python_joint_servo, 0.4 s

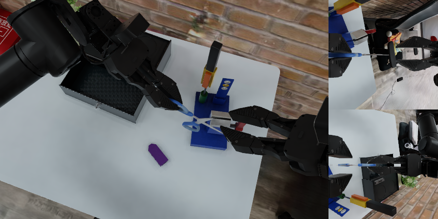R joints -36 -55 19 -137 -61 64 35, 387 -42 261, 16 80 -59, 98 -19 0, 31. L joints -45 52 -38 -105 29 27 -79, 411 87 202, -16 -81 -57, -98 20 0, 9. Camera 174 15 771, 35 14 -93, 38 -93 0
right.servo_j([-0.636, -0.965, 0.332, -2.384, -1.066, 1.118, 0.611])
right.gripper.move(0.031)
left.servo_j([-0.783, 0.901, -0.660, -1.827, 0.510, 0.476, -1.371])
left.gripper.move(0.009)

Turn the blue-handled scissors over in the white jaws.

right.servo_j([-0.632, -0.930, 0.365, -2.380, -1.039, 1.113, 0.590])
right.gripper.move(0.025)
left.servo_j([-0.783, 0.900, -0.658, -1.827, 0.508, 0.477, -1.371])
left.gripper.move(0.000)
